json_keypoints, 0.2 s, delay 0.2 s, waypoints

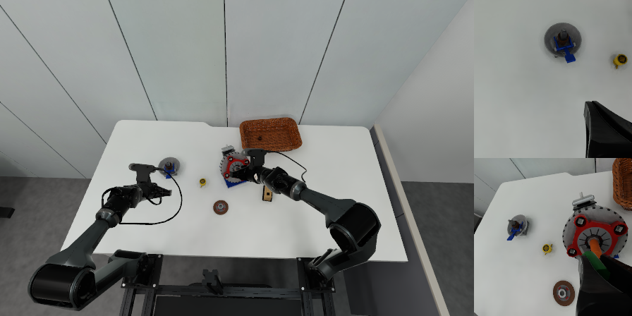R 334 -35 199, 54 49 -68, 29 -87 -40, 18. L 260 287 173, 50 -4 -86, -8 -100 -1, 0. Camera -117 -13 1014, 52 -1 -85, 2 -100 2
{"right": {"points": [268.6, -94.2, 280.3, 328.2, -18.8, 206.0, 339.2, -51.6, 191.1]}, "left": {"points": [199.4, 291.3, 276.5, 259.1, 276.8, 172.9, 260.7, 296.8, 173.0]}}

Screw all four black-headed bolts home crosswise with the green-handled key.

{"right": {"points": [243.2, -126.0, 267.7, 313.2, -53.2, 202.1, 323.4, -69.8, 197.6]}, "left": {"points": [199.6, 290.3, 276.4, 259.0, 277.2, 172.5, 260.7, 297.1, 172.9]}}
